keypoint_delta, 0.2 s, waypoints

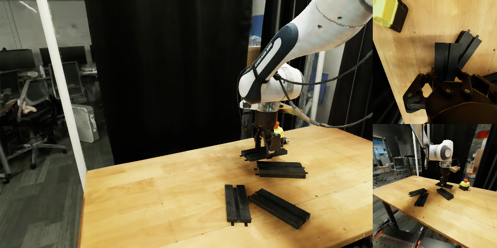R 263 418 773, 1 100 -1, 28 -1 -96, 64. Camera 479, -2 35 94, 100 5 0

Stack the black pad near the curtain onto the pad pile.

R539496463524499465471500538
